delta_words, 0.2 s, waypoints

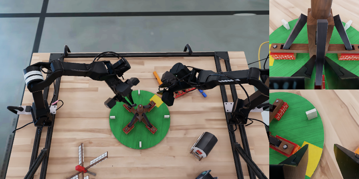R 121 945 428, -67 73 12, 31 14 94, 34. L -22 924 345, 57 61 -55, -69 0 -72, 9. Camera 1022, 0 91 41, 100 1 0

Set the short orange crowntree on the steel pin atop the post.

R right 8 down 3 away 14 tipnear 1 cw 15 tipright 5 open 1 L tipaway 0 close 9
